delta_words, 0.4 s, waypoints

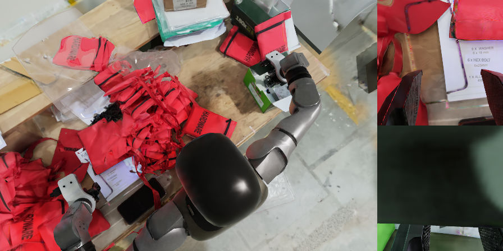R 302 820 404, -8 99 12, 88 1 48, 33. L -327 766 20, -26 87 42, 85 0 52, 50. Camera 876, -2 96 28, 100 2 0

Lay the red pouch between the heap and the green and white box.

R right 3 up 85 near 22 tipaway 19 ccw 3 tipleft 11 open 1 L right 0 tipaway 0 open 1
